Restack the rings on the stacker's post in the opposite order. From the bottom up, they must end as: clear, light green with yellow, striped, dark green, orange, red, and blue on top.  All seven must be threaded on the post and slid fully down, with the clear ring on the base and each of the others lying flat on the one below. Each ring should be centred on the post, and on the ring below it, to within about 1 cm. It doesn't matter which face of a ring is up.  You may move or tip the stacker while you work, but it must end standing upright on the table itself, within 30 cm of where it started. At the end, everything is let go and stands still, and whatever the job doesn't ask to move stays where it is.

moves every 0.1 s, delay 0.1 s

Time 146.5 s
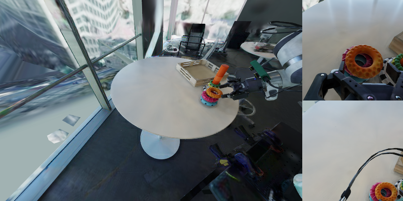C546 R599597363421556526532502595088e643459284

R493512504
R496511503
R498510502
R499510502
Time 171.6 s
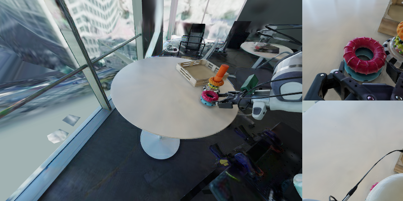C546 R596607359445558560573500568088e636460284

hold
hold
R498500501
R496500502
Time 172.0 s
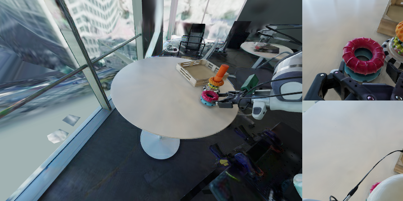C546 R596607360444557560573500568088e636460284

R495500504
R494500506
R494501507
R494501507
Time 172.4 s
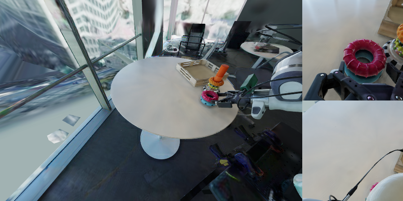C546 R595606360444557560573500568088e636460284

R496502505
R497502503
R498502502
R499502501
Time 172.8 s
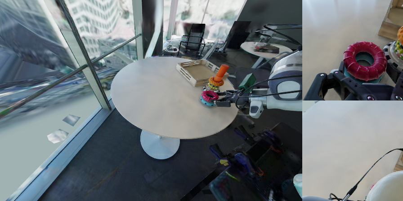C546 R594606361444556560573500568088e636460285

R499502501
R499501501
R499501501
R499501501
R499501501
R499501501
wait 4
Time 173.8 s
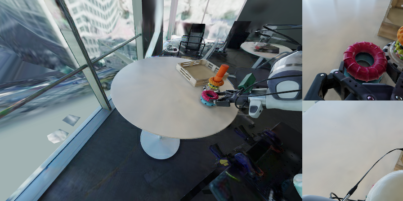C546 R593606362444556561573500568088e635460285

hold
hold
hold
hold
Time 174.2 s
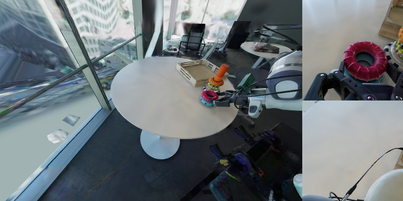C546 R593607362444557560573500568088e635460285

R501500500500501500464
R501500500500501501464
R501500500500500501465
R501500500500500500466
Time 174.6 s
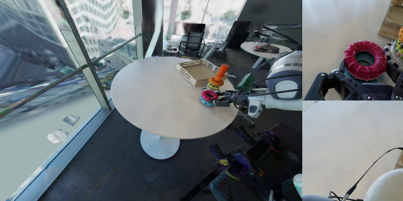C546 R593607362444557560573500568087e635460285

R501500500500500500466
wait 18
R500491499
R499482499
R500474499500499501490
R499465500500498501490
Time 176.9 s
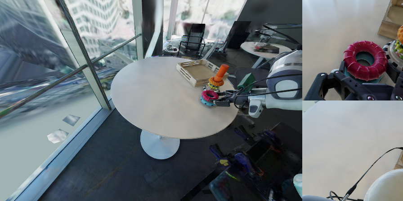C546 R594606362445558560574500568087e635460284

R499457500500495501490
R499451499501492501490
R500443499501490501490
R502438499501490501490
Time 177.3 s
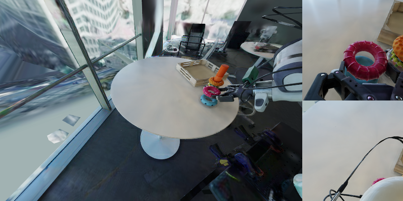C546 R593598363441559556569500572087e638457277

R505431500501490501490
R507426501502490502490
R511423504502490502490
R514422506501491502490
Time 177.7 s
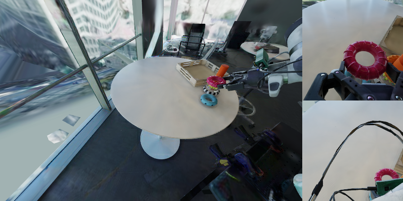C546 R594580366435559549560500580087e643453264

R521433515501491502490
R524444524501490502490
R523467529500490503490
R520488529499491504490
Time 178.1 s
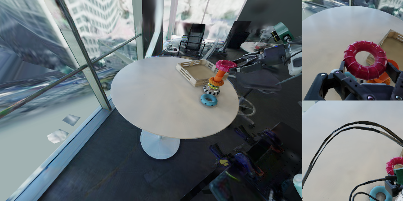C546 R601561372432559544553497585087e648452253

R515503525498492503490
R510510522497492503490
R506512519497492503490
R503510516498492503490
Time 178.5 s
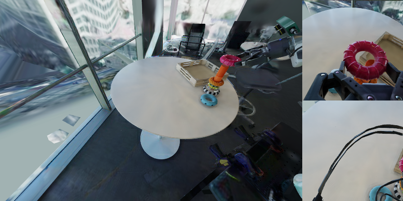C546 R607559380430558540548498587087e648452258

R502508513499492503490
R501506510499493503490
R500504508500493503490
R500503507500493503490
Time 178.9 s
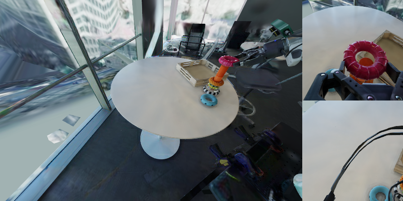C546 R609562384428559537546499589087e647453265

R500503506500493503490
R500502505500493503490
R499501502500494503490
R498500500500495503490
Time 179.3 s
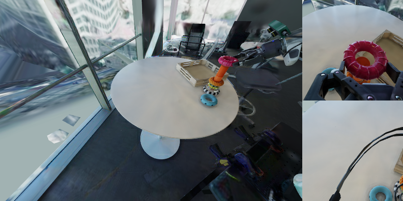C546 R610563387428559535544500590087e647454269

R497499498500495503490
R496498497501495503490
R496498496501495503490
R496498496500495503490
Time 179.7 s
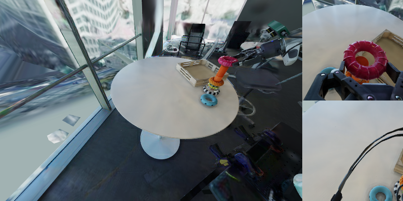C546 R611564387428560535543499590087e647454270

R496498496500495503490
R496498496500496504490
R496498496500496504490
R496498496500496504490
R496498496500496504490
R496498496500496504490
R496498496500496504490
R497498497500496503490
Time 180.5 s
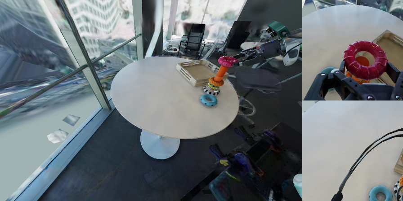C546 R610563387427559534542500591087e647454270

R497499499500497502490
R497499500
R497500499
R497500499
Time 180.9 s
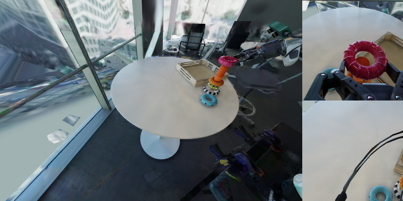C546 R610563387425557533540501591087e647454271

R497500499
R497500499
R497499499
R497499499
R498500499
R498500499
R498500499
R498504498
R498508497
R498512497
R498515498
R498516499
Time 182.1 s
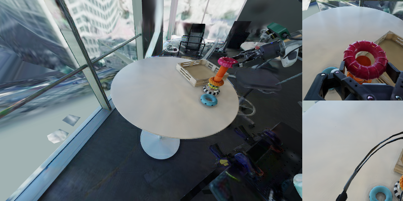C546 R610565386425558532539501592087e647455272

R498516500
R497523502
R496529504
R497534504
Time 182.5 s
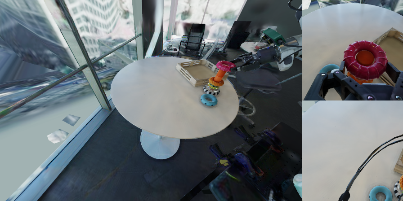C546 R610571386425558531538501592087e646456276

R497534505
R497530505
R497523505
R497517504
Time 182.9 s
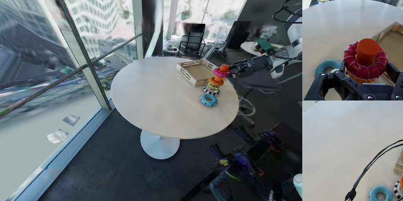C546 R610581386425558531538501592087e645458283

R497513503
R498510502
R498509502
R498509501
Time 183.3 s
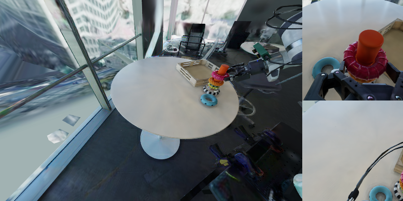C546 R610585386424558530538501593087e644460286

R498509501
R498509501
R498507501
R498504502
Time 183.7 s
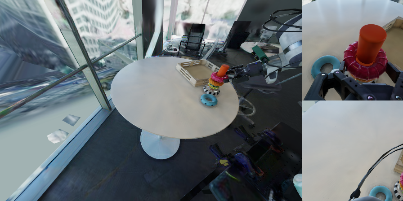C546 R610588386424558530538501592087e644461288

R498501502
R498500502
R498499502
R498499502
R498499502
R498499501
R498499501
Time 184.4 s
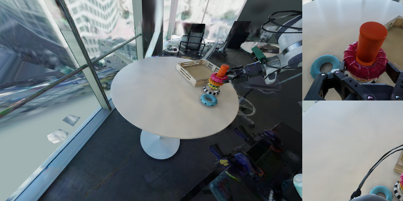C546 R610589386424558530538501592087e644461289

hold
hold
hold
hold
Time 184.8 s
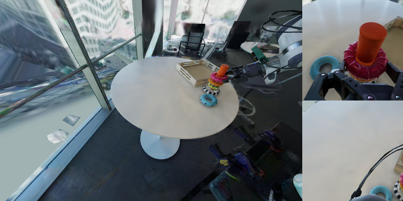C546 R610589386424557531539501592087e644461289

hold
hold
R500501499
R500501499
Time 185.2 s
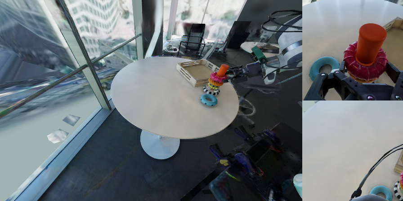C546 R610588386424557532539501592087e644461289

R501501498500500499514
R501501498
R501501499
R501501499
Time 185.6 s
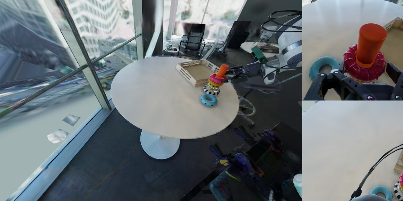C546 R609588386424557532539501592088e644461289

R501501499
R501501499
R501501499
R501501499
R501501499
R501501499
R501501499
R501501499
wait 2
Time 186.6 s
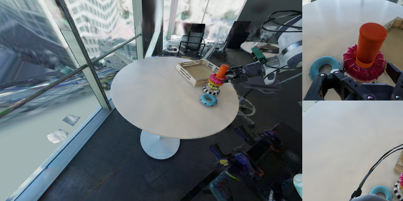C546 R610589386424557532539501592088e644461289

R508500496
R516500492
R523499489
R528498487
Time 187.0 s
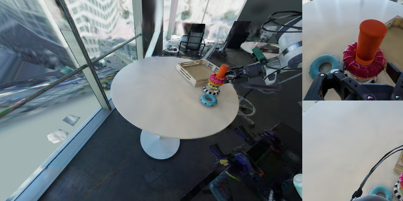C546 R612590386425558532540500592088e645461289

R529495484500500501500
R527493482
R518498471501501503500
R510504462501501503500
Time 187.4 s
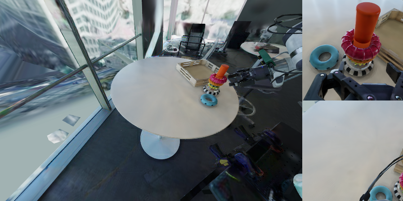C546 R621592383427560534541500591088e647461288

R498509455501502503500
R488512455501503504500
R483513457501503503500
R485506470501502503500
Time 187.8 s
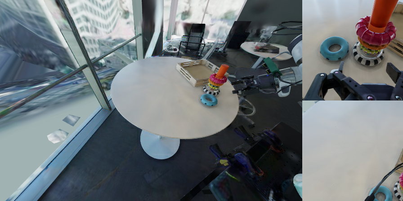C546 R621598371427559535543500590088e648460286

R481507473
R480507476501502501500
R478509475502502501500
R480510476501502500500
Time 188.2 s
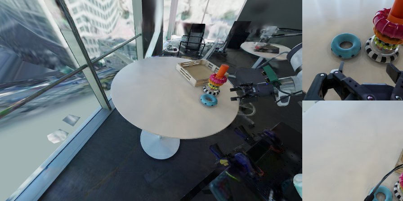C546 R617603362427558536545501589088e647460286

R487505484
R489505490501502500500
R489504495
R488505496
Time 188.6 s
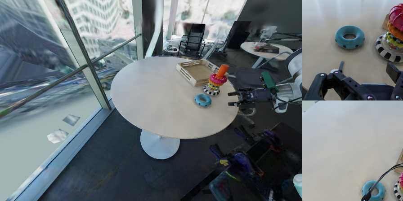C546 R612606356427557537546501589088e645460286

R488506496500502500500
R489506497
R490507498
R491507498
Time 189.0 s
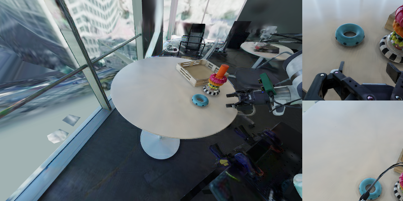C546 R609607355428557539547500588088e644460286

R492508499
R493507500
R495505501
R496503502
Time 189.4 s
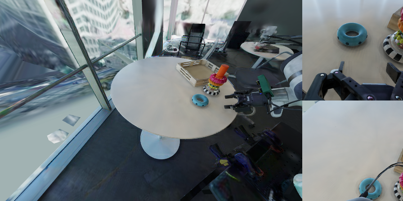C546 R608608354428557539548501588088e643461287

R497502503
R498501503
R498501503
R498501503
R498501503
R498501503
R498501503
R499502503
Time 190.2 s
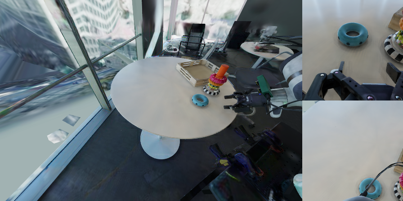C546 R607609353428557539548501588088e643461288

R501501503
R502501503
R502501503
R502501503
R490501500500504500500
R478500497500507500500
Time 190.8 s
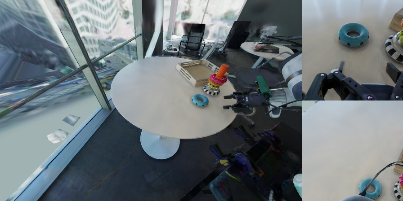C546 R606609354428557539548500588088e642461287

R464500492500508500500
R456500488500508499500
R464498489500506499500
R470498496500506500500
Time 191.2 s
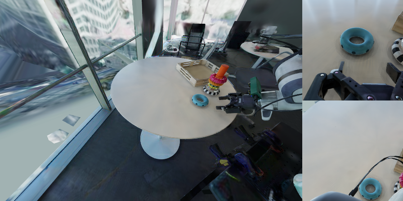C546 R596610353432557546556500583088e638461287

R477497503500506500500
R482498508501507500500
R485499512501507500500
R487501514500506500500
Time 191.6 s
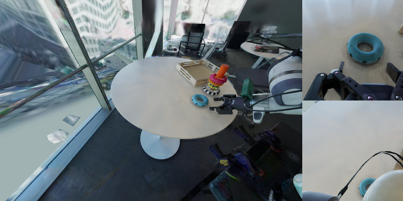C546 R588610352435557550561500579088e634461286

R490503514500505499500
R492503514500505499500
R493504513500505499500
R493503512500505499500
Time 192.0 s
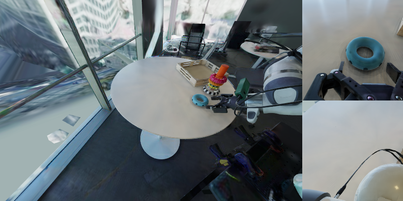C546 R585610354438557554566500575088e632462286

R493503512500505499500
R493503511500505500500
R495502510500503500500
R498502508
